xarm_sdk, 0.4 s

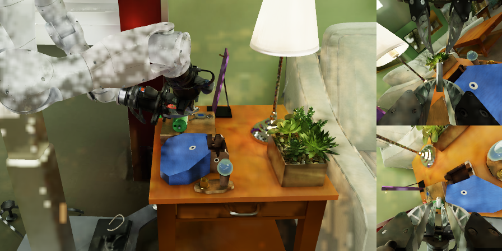R 511 6 213, 22 59 -78, -26 -73 -63, 35. L 494 56 161, 96 -20 -17, -26 -73 -63, 13. Camera 527 -976 681, -2 87 -49, 100 3 0
right.set_servo_cartesian([510.9, 6.1, 212.9, -140.8, -0.2, -20.0])
right.set_gripper_position(275)
left.set_servo_cartesian([493.5, 56.4, 161.0, -105.2, -49.6, -90.2])
left.set_gripper_position(104)

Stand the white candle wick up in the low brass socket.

right.set_servo_cartesian([515.9, 16.5, 201.0, -140.8, -0.2, -20.0])
right.set_gripper_position(272)
left.set_servo_cartesian([493.8, 55.7, 162.7, -104.8, -49.6, -90.6])
left.set_gripper_position(0)
